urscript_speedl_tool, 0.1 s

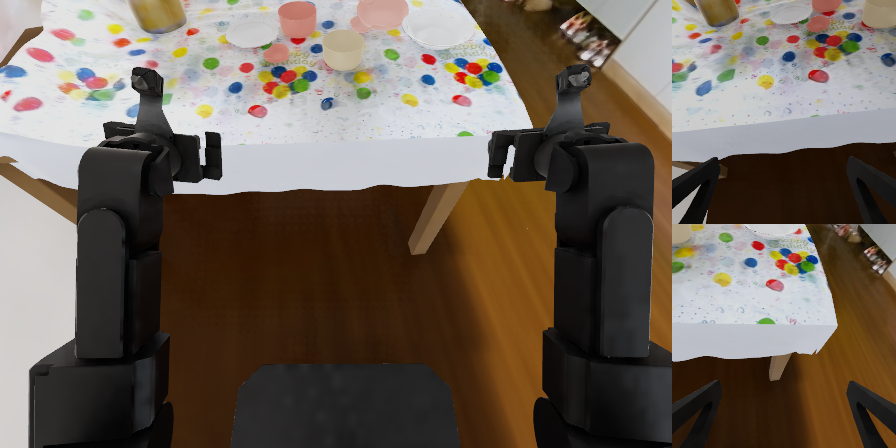R 300 344 347, 11 57 82, 99 -14 -3, 99. L -244 347 353, -9 53 84, 99 15 1, 99. Base. Camera 473, 0 86 50, 100 0 0

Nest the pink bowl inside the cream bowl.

speedl(in_tool([0.000, 0.000, 0.000, 0.00, 0.00, 0.00]), a=5) # right
rq_move(2) # right
speedl(in_tool([0.000, 0.000, 0.000, 0.00, 0.00, 0.00]), a=5) # left
rq_move(2) # left
set_base([0.049, -0.008, 0.00])
